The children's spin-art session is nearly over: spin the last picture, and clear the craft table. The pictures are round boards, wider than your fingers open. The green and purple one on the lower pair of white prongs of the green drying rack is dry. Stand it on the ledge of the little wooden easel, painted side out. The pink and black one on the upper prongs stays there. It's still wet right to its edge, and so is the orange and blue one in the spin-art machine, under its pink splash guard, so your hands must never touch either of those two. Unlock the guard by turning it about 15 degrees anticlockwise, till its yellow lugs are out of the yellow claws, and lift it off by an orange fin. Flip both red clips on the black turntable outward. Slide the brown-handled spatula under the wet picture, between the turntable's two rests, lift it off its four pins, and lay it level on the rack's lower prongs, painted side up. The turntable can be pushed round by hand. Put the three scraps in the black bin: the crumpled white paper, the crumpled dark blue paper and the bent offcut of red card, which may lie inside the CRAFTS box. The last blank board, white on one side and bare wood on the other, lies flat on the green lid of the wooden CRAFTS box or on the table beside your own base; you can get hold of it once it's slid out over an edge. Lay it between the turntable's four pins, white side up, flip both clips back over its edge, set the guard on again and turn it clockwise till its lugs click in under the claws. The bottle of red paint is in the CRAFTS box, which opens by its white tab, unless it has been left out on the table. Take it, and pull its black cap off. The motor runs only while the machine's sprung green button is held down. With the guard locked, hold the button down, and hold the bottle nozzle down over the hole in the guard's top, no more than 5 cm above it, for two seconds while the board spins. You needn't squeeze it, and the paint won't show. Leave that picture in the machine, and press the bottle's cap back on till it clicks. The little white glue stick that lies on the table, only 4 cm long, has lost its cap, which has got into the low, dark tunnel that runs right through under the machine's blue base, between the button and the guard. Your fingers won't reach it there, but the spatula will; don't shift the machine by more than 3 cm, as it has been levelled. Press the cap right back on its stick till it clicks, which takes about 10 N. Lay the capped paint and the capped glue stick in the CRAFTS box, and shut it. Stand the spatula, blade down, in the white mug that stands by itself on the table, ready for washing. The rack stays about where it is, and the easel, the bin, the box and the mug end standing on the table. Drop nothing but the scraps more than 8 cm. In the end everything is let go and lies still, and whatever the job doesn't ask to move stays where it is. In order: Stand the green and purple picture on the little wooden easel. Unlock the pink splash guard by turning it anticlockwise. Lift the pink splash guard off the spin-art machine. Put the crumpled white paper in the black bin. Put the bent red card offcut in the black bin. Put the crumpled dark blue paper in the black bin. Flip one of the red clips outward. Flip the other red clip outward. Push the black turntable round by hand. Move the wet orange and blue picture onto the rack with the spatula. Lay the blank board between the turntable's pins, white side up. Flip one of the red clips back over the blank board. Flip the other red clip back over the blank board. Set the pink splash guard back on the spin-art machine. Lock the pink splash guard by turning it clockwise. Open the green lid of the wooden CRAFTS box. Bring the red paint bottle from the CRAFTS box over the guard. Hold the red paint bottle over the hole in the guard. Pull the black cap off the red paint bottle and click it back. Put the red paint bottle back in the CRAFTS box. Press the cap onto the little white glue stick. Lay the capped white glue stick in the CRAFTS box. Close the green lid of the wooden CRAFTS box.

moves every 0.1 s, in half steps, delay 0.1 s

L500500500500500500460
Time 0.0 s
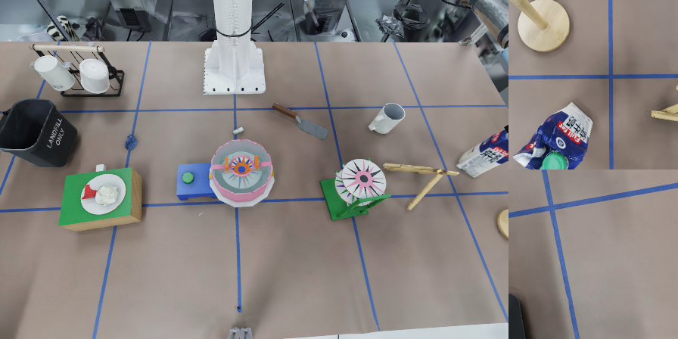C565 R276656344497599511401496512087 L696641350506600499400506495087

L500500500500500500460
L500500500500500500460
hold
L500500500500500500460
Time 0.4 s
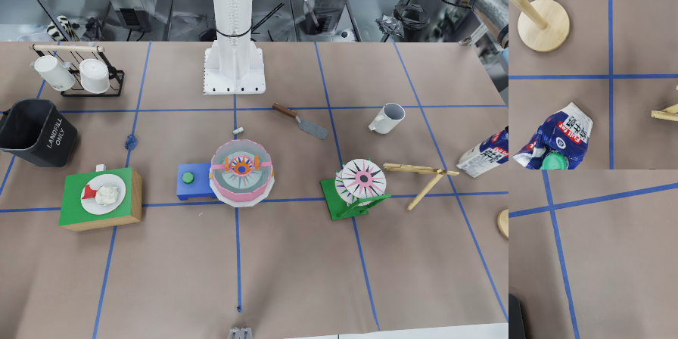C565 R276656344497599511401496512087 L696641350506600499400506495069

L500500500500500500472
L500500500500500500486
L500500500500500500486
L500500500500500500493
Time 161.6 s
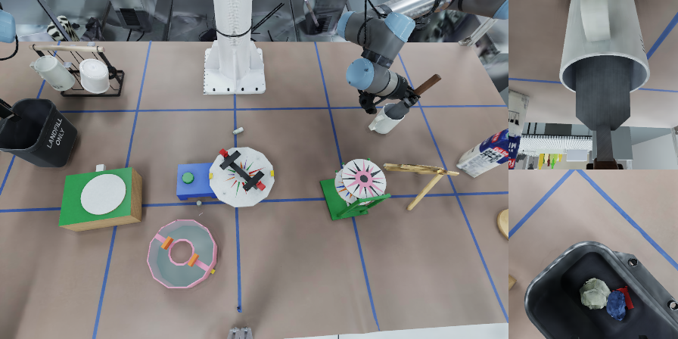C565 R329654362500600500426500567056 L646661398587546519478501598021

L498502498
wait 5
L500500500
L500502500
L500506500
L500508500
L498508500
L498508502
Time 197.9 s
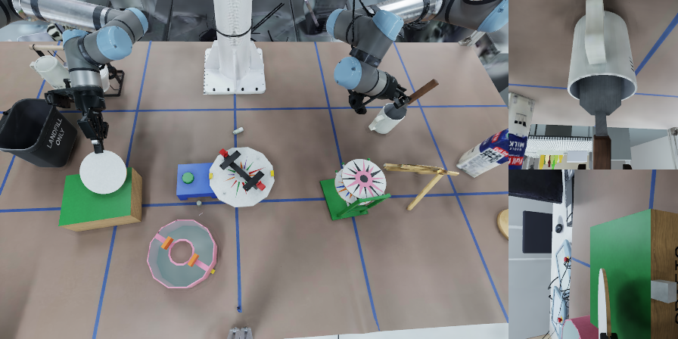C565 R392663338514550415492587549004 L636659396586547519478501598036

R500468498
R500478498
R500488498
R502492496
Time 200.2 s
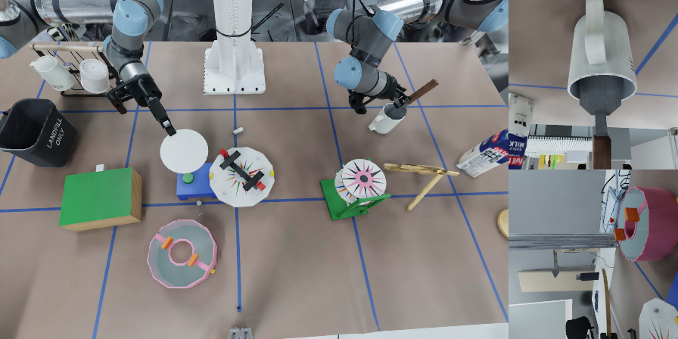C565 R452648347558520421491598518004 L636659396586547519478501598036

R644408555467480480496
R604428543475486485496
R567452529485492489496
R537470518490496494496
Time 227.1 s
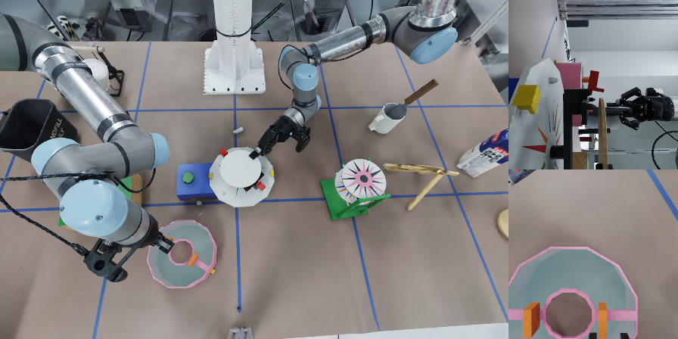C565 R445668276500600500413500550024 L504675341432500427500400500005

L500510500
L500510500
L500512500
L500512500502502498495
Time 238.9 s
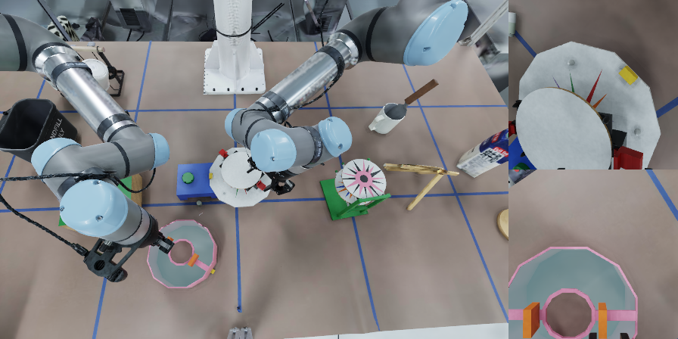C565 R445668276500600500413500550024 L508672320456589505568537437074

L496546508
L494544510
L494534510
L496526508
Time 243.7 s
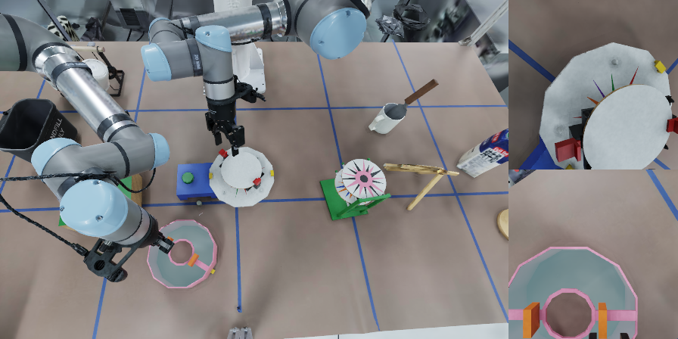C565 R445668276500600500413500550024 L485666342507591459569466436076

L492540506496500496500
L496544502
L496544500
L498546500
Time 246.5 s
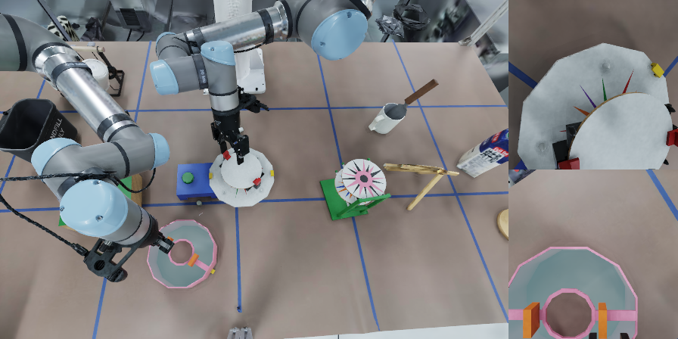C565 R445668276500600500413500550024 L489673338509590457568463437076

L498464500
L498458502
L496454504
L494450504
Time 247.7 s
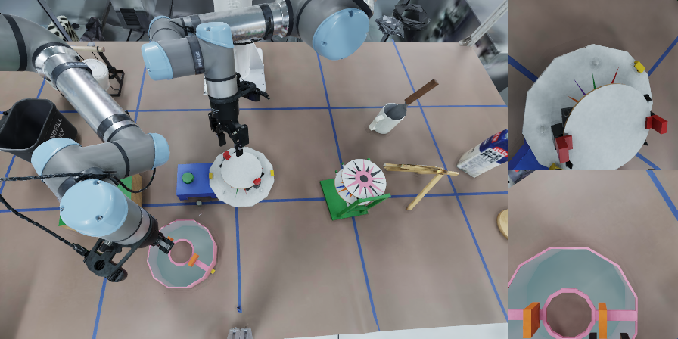C565 R445668276500600500413500550024 L489662339509590457568463437076

L496496498
L498496498
hold
hold
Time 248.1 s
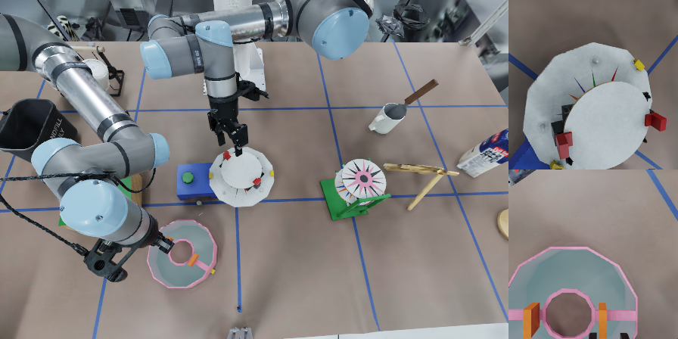C565 R445668276500600500413500550024 L488661339509590457568463437076

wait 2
L500504502498498502500
L500508500496494506500
L500514500493488514500
L500522500489480523500
L500528502486472533500
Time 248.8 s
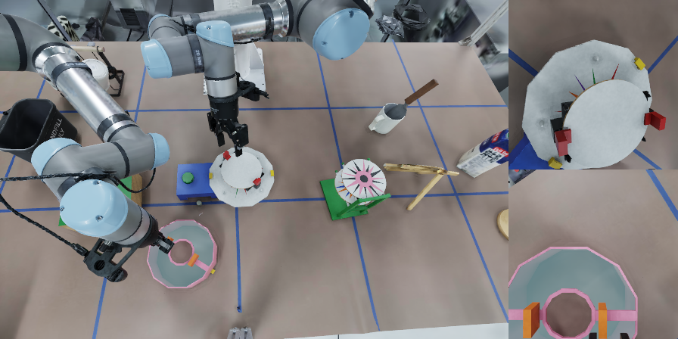C565 R445668276500600500413500550024 L488661338508589455570464439076

L502530502482464545500
L504530504481456555500
L506526508481450565500
L509520512480446573500
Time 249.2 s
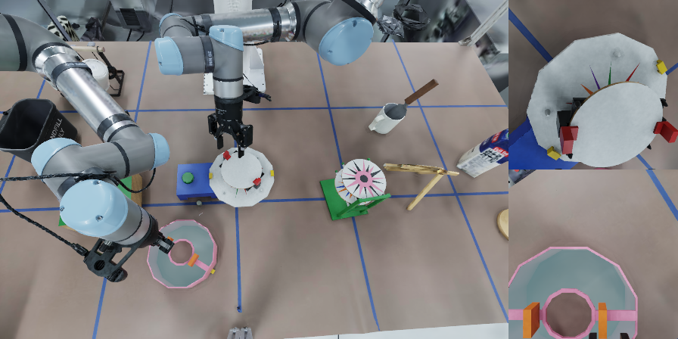C565 R445668276500600500413500550024 L488664338499587450584473452076

L513512517484442581500
L519504521486440587500
L523492525490440592500
L529482529493440594500
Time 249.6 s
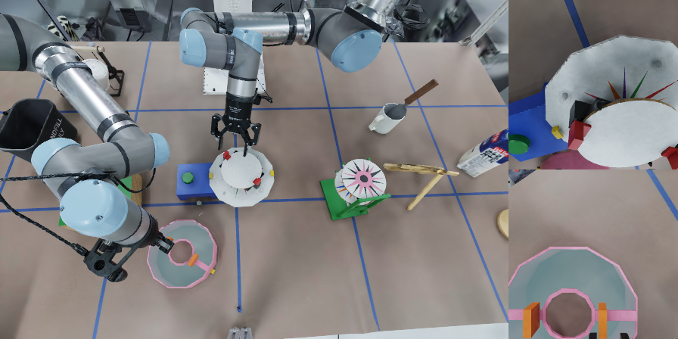C565 R445668276500600500413500550024 L489666340485580442597500475076

L532472534497444596500
L536462536501446594500
L538456536504450590500
L540452536506454584500
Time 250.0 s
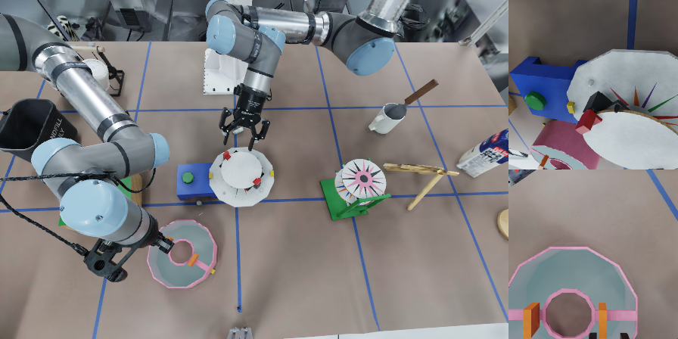C565 R445668276500600500413500550024 L493662343469568434591542500076

L538450534506460576500
L537454532507466568500
L531460528507474556500
L523470521506482540500
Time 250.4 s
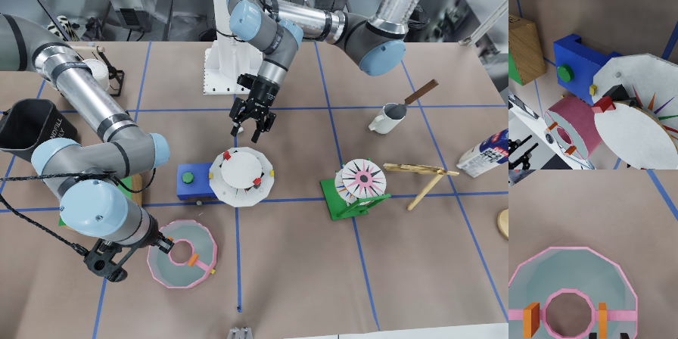C565 R445668276500600500413500550024 L497657347461559430574565514076

L515480515505488526500
L510490508503494514500
L506496506502496508500
L504500504
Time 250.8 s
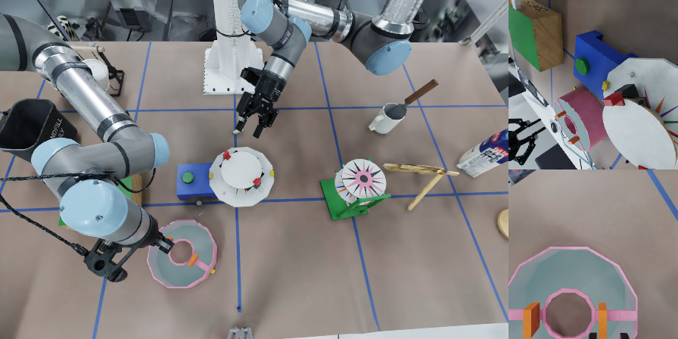C565 R445668276500600500413500550024 L499653348457555428564575520076

L502500504
hold
hold
hold
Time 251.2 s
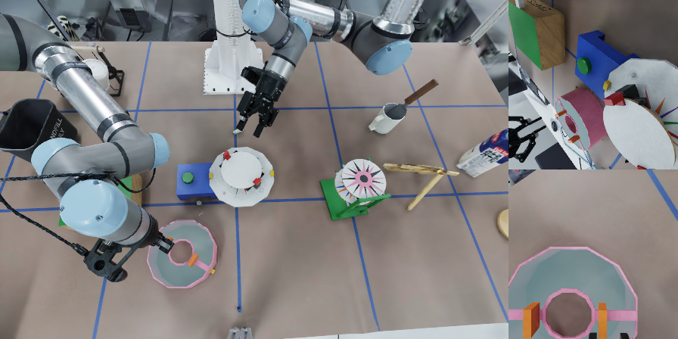C565 R445668276500600500413500550024 L500653349457555428563575520076

L500502500500500502500
L500504502502496508500
L502506502503492520500
L502508506506486534500
L506508510510480549500
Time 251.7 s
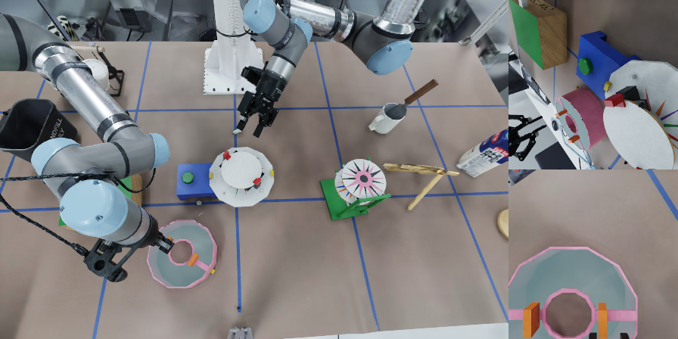C565 R445668276500600500413500550024 L500654349456554428560577522076

L507508514515476563500
L511506519518472575500
L515504521524468587500
L521498525527466597500
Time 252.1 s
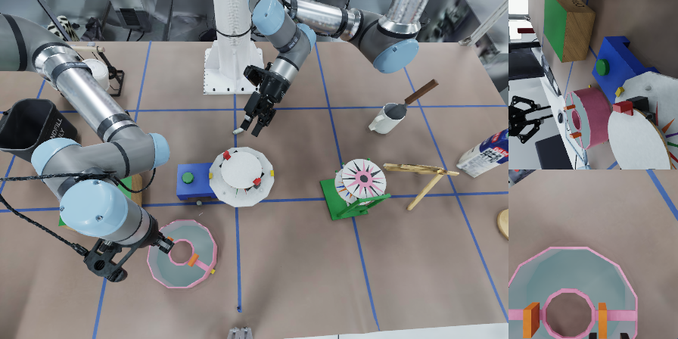C565 R445668276500600500413500550024 L501655351451546426537588531076

L527492529531466608500
L532486534537466614500
L538478536540468618500
L542472538542470620500
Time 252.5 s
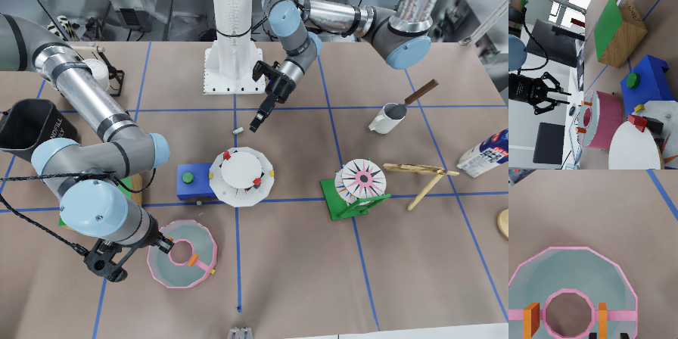C565 R445668276500600500413500550024 L503654354445533424492589544076

L548464538544474620500
L552460539544476618500
L554456537544480616500
L554454535545482610500
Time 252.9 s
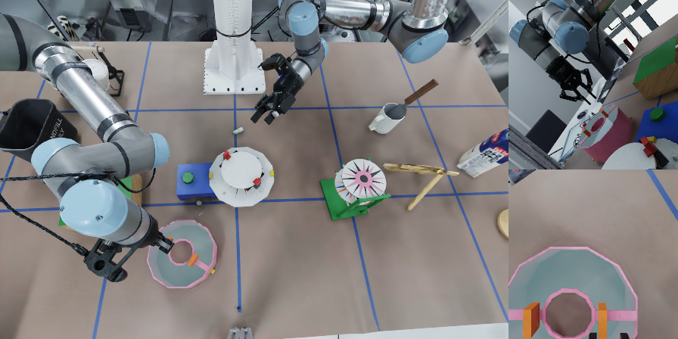C565 R445668276500600500413500550024 L510650359441516421442560556076

L553456531541486602500
L551458528538490592500
L545462524532492578500
L537468518527494563500
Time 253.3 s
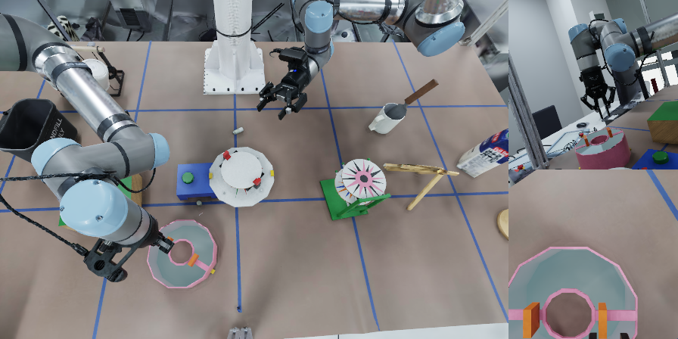C565 R445668276500600500413500550024 L515646363441506420423525558076

L527476513520496545500
L518484507513498529500
L510490504507498516500
L504496502504500508500
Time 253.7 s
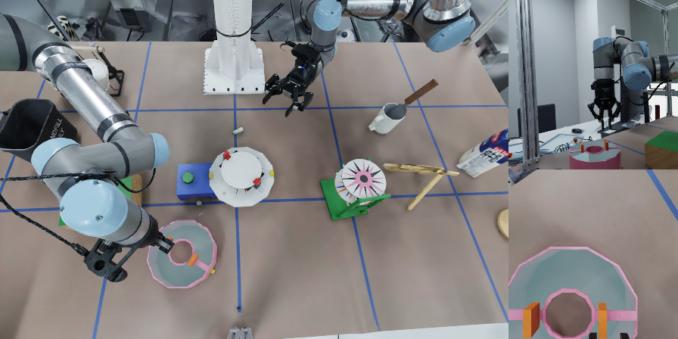C565 R445668276500600500413500550024 L519643365442501419419503558076

hold
hold
hold
hold
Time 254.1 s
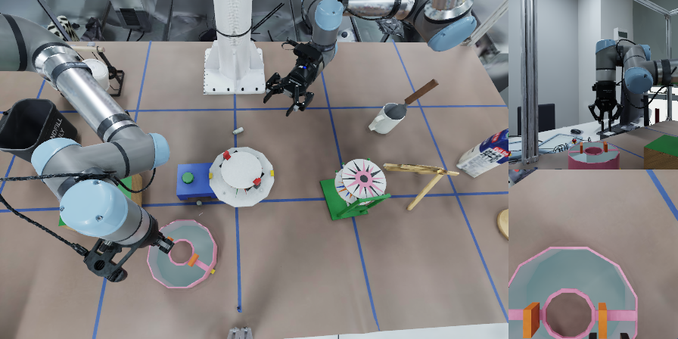C565 R445668276500600500413500550024 L519642365442500419419500558076

R502512500500500500520
R504522500500500500520
R504534498500500500520
R506544500500500500520
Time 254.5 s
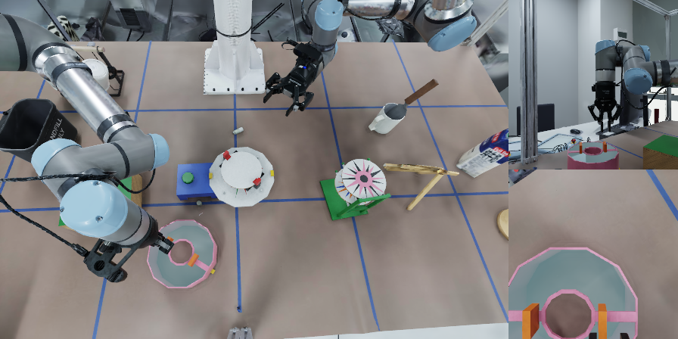C565 R444669276500600500413500550027 L519642365442500419419500558076

R508546498500500500513
R508548500
R508546500
R506544500
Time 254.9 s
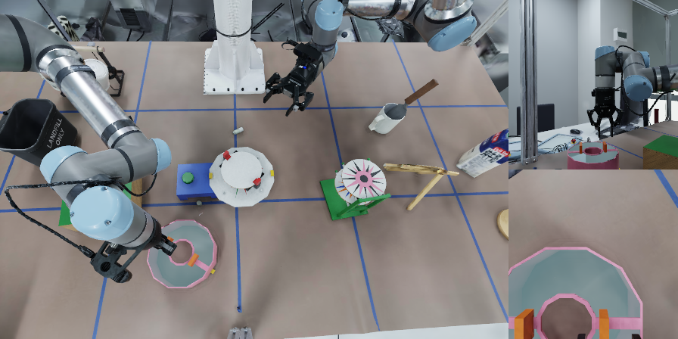C565 R445674276500600500413500550044 L519642365442500419419500558076

R506542500
R504538500
R504536500
R504532500
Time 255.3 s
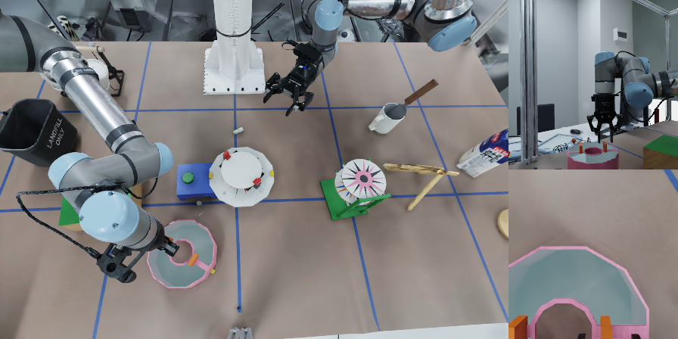C565 R445680276500600500413500550044 L519642365442500419419500558076

R504524502
R504516502
R506508502500500500460
R506504500500500500460
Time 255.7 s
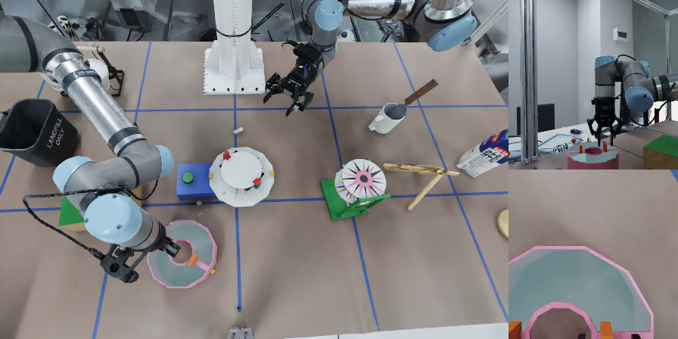C565 R445682276500600500413500550044 L519642365442500419419500558076

R504502500500500500460
R504502500
R504500500500500500464
R502500500500500500479
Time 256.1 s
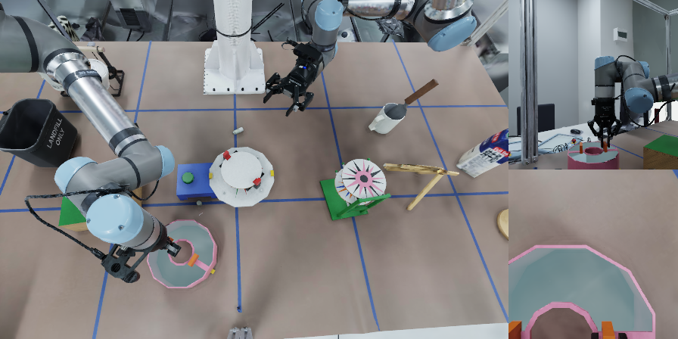C565 R445683276500600500413500550016 L519642365442500419419500558076

R500500500500500500489
R500500500500500500488
R500500500500500500488
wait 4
R500488500
R500476500
R500470500
R498460500
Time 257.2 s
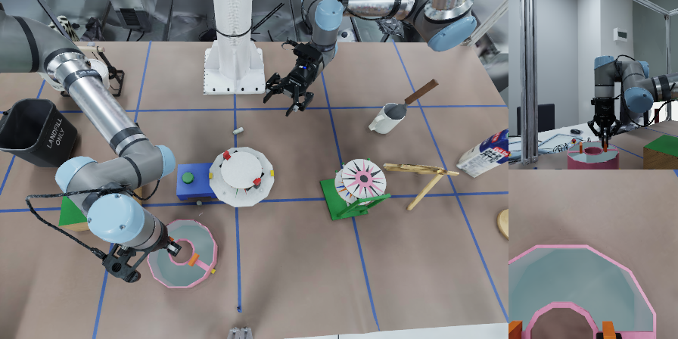C565 R446682276500600501413500550011 L519642365442500419419500558076

R494454498
R492458498
R494468498
R494478498
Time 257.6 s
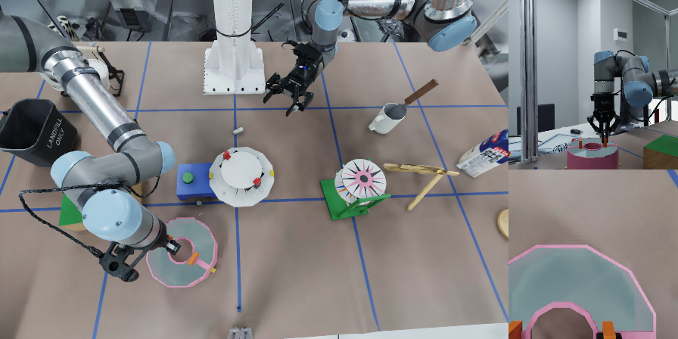C565 R446677276500600500413500550011 L519642365442500419419500558076

R494486498
R494492498
R494494496
R494496496
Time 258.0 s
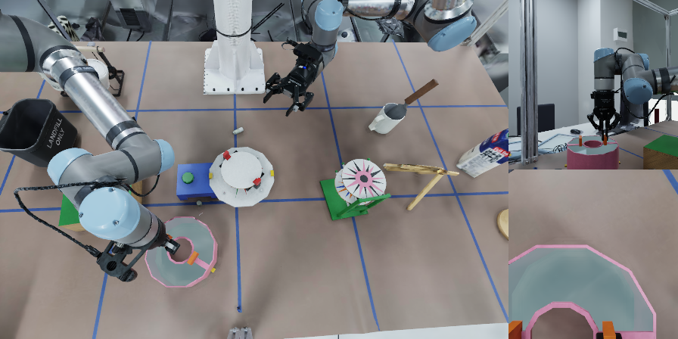C565 R446676276500600500413500550011 L519642365442500419419500558076

R494496496
R496498498
hold
hold
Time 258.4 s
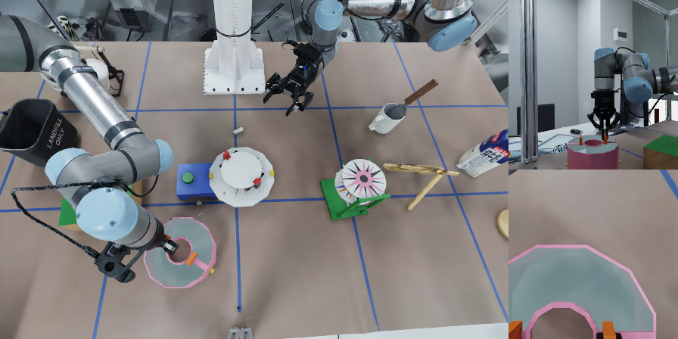C565 R446675276500600500413500550011 L519642365442500419419500558076

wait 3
R516488509500494500490
R550454534500476500490
R593408569500454500490
R631364610500430500490
R649332641500416500490
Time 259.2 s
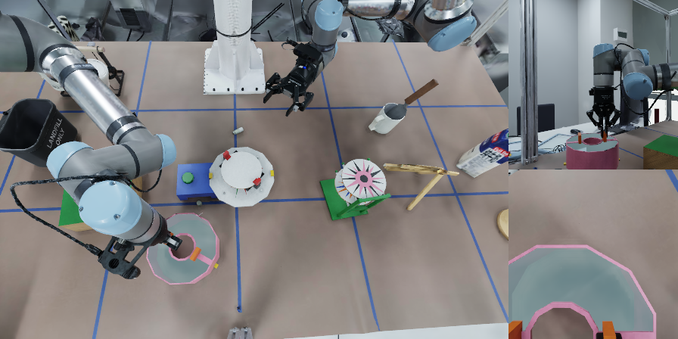C565 R452668281500600500408500540011 L519642365442500419419500558076

R620362618500432500490
R602368621500434500490
R575396600500448500490
R553426573500462500490
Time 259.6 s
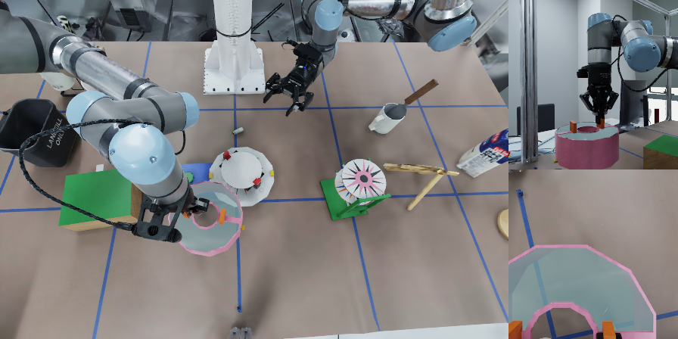C565 R465653294500600500401500514011 L519642365442500419419500558076

R534452548500476500490
R521474527500486500490
R513488515500494500490
R510494508
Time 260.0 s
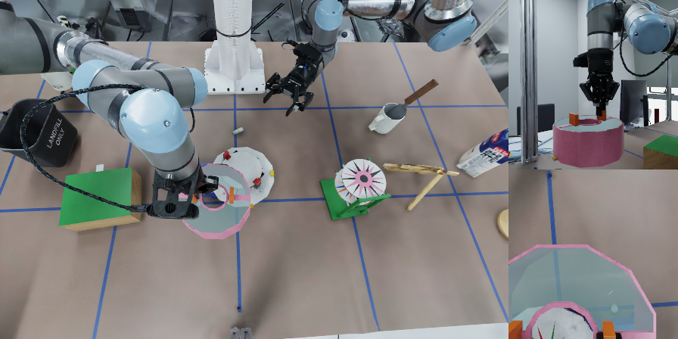C565 R469646301500600501400500501011 L519642365442500419419500558076

R508496504
R506498502
hold
hold
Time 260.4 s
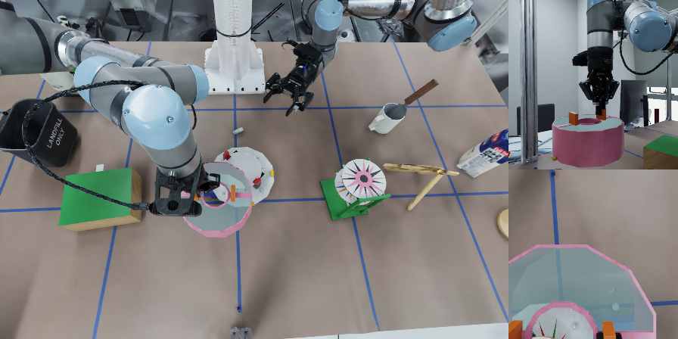C565 R470645301500600501400500501011 L519642365442500419419500558076

hold
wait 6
R520504533500486500490
R565506605500458500490
R603506679500430500490
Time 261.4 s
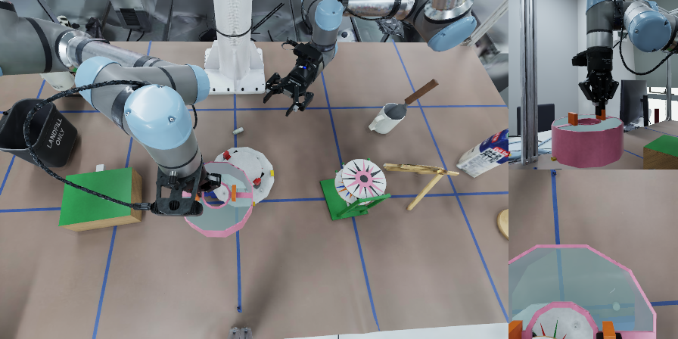C565 R472645303500600500400500498011 L519642365442500419419500558076

R609506699500424500490
R584504662500438500490
R553500611500458500490
R527500561500476500490
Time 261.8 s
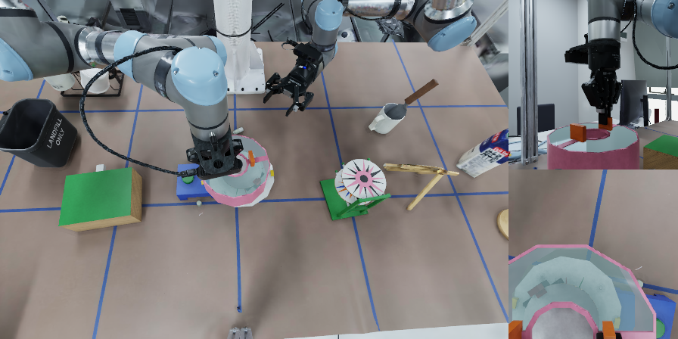C565 R483646322500600500404500472011 L519642365442500419419500558076

R512500533500488500490
R505500516
R502500508
R500500504
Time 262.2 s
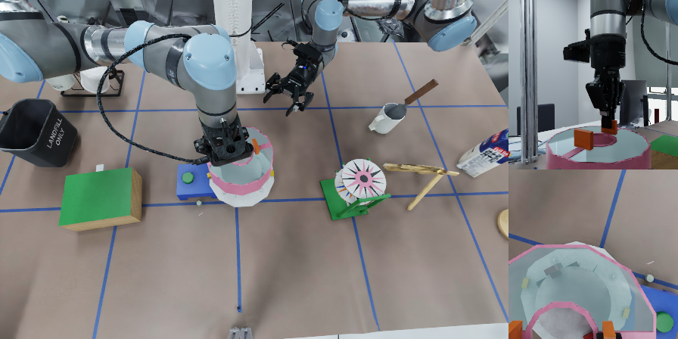C565 R486646328500600500406500465011 L519642365442500419419500558076

hold
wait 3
R502536498
R506604500
R508638502502500498490
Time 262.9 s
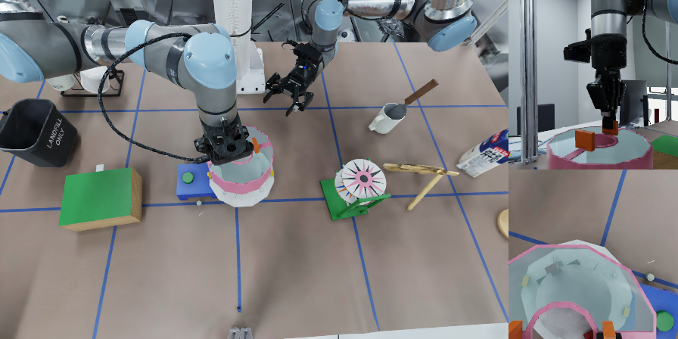C565 R486647328500600500406500465011 L519642365442500419419500558076

R506624504
R504590504
R502552504
R502526502
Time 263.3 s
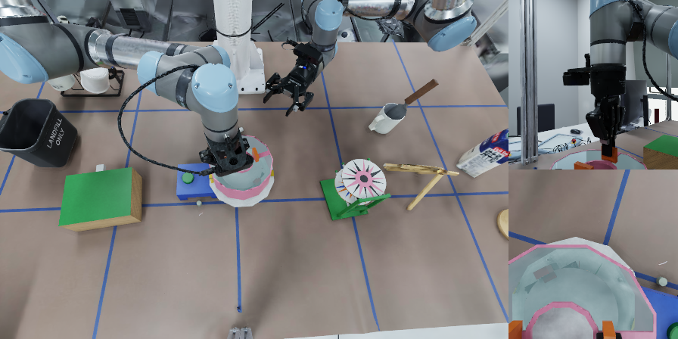C565 R486661328500600501406501465011 L519642365442500419419500558076

R502514500
R502506500
hold
hold
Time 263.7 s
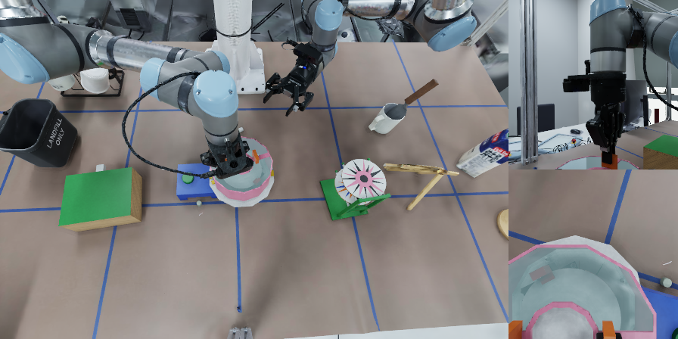C565 R487664329501600501406501465011 L519642365442500419419500558076

R500496500
R500496500
R500496500
R500496500
R500496500
R500496500
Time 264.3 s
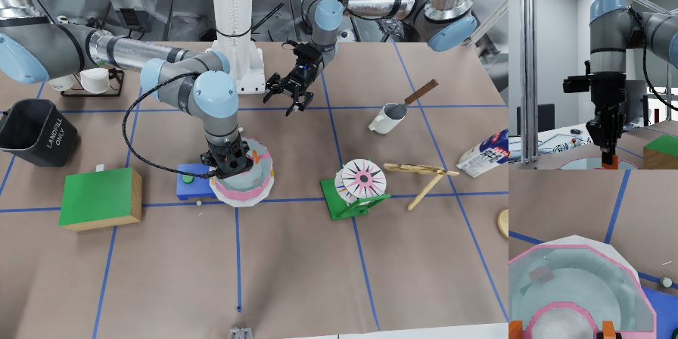C565 R486664329500600501406501465011 L519642365442500419419500558076

R500496498
hold
hold
hold
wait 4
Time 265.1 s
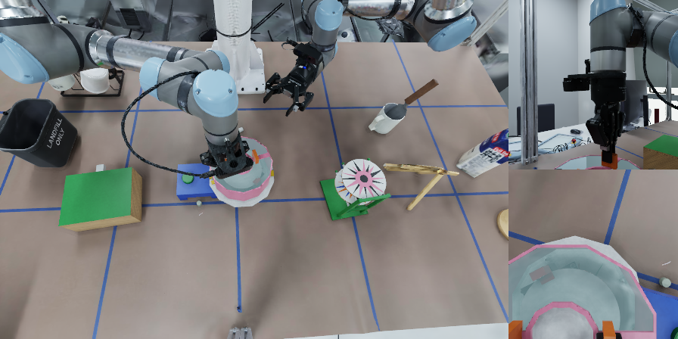C565 R486663328501600501406501465011 L519642365442500419419500558076

R502504502
R502506502
R500510500
R500510502
R500512502
R500512502
R500514502
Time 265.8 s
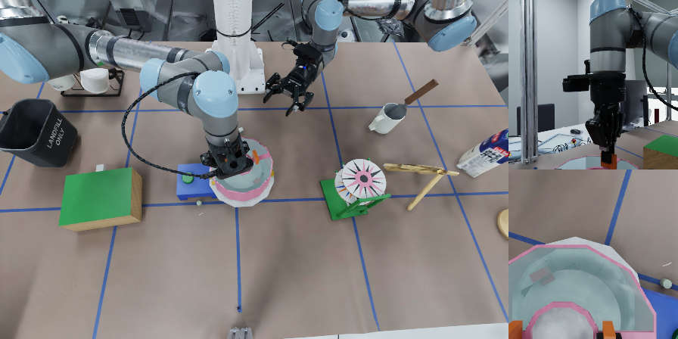C565 R487664328501600501406501465011 L519642365442500419419500558076

R498512502
R498512502
R498514504
R498514504
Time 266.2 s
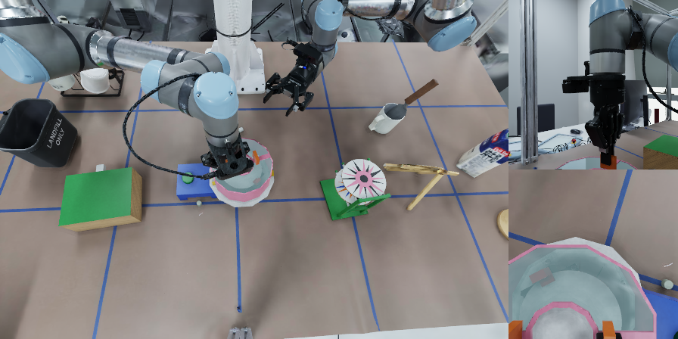C565 R487664328501600501406501465011 L519642365442500419419500558076

R498514504
R498514504
R498514502
R498514502
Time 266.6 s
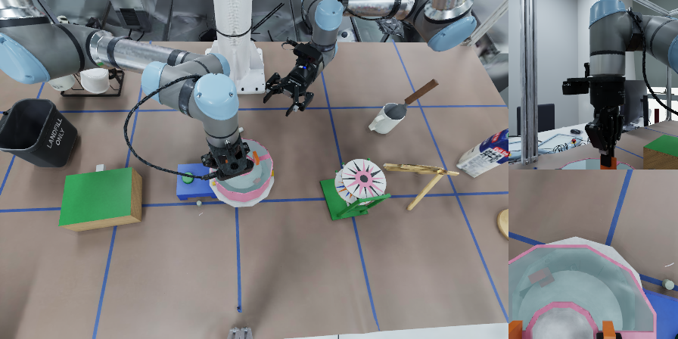C565 R487665328501600501406501465011 L519642365442500419419500558076

R498512502
R498510504
R498508504
R500508506
